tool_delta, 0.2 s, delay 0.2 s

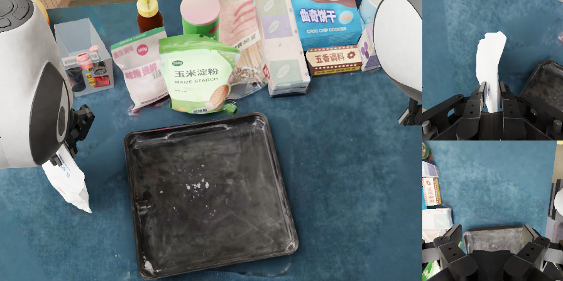R 252 545 313, 1 100 -1, 9 -1 -100, 85. L -242 699 283, -9 99 -7, 79 11 60, 18. Camera 859, 0 92 40, 100 0 0

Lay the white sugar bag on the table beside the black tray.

L475485495508493458500
